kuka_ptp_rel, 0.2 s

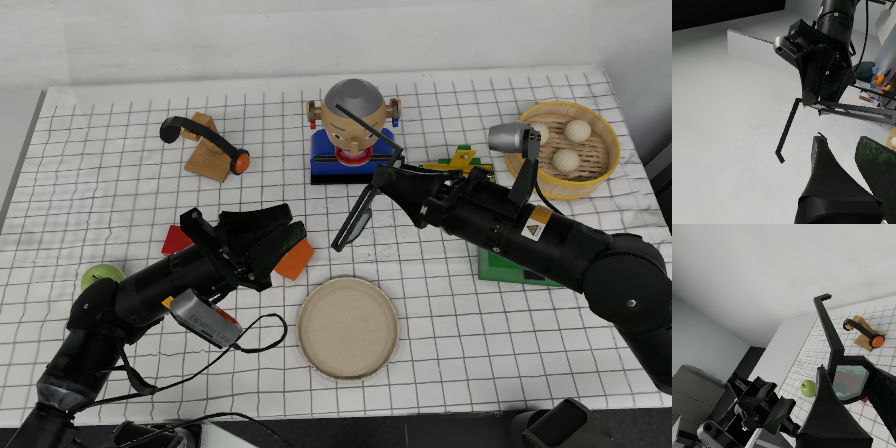R joints 32 62 -75 41 35 7, 248 -54 463, 58 79 -18, 48 -51 -71, 31. L joints -15 59 -45 64 -62 8, 209 59 436, 31 -90 30, -16 -35 -92, 26. Camera 4 3 857, 44 1 -90, -3 -100 -3

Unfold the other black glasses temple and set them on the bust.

R: PTP_REL {A1 -3.51, A2 0.93, A3 0.34, A4 7.59, A5 4.10, A6 0.03}
R: GRIP(20.2)
L: PTP_REL {A1 -0.16, A2 0.13, A3 -2.36, A4 5.35, A5 1.17, A6 2.26}
